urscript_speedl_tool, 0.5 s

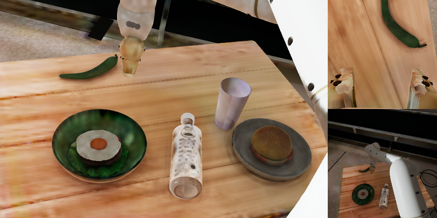R -2 621 856, -4 100 -1, 1 1 100, 107. Camera 704, 9 67 74, 99 -13 0

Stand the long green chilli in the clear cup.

speedl(in_tool([0.219, 0.016, 0.077, -0.03, -0.07, -0.24]), a=5)
rq_move(92)
